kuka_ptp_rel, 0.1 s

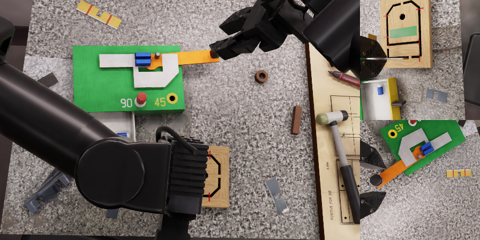R joints -86 -28 95 -81 -44 49 42, 532 -43 124, 6 34 -94, 99 -17 0, 39. L joints -63 25 -101 -123 -52 26 -94, 291 -14 81, 25 6 -97, -23 97 0, 2. Camera 142 55 866, 28 -9 -96, 30 -94 18

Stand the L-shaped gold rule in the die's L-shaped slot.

R: GRIP(40.1)
L: PTP_REL {A1 0.31, A2 -0.01, A3 -0.18, A4 0.34, A5 -0.34, A6 0.17, A7 0.36}
L: GRIP(0.0)
